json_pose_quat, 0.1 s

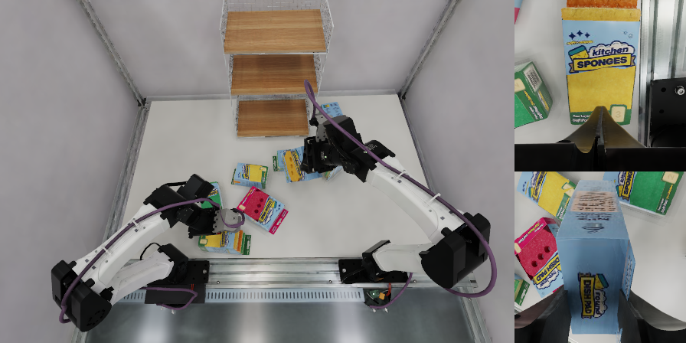R 276 -110 206, 53 45 -72, 36 -89 -29, 38. L 101 187 112, -3 -41 -91, -100 7 0, 0. Camera -158 15 939, 49 3 -87, 0 -100 -4
{"right": {"position": [0.276, -0.110, 0.206], "rotation": [0.199, -0.919, -0.127, -0.316], "gripper": 0.038}, "left": {"position": [0.101, 0.187, 0.112], "rotation": [0.154, 0.668, -0.714, 0.143], "gripper": 0.000}}

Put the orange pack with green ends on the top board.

{"right": {"position": [0.297, -0.100, 0.226], "rotation": [0.267, -0.884, -0.027, -0.383], "gripper": 0.000}}
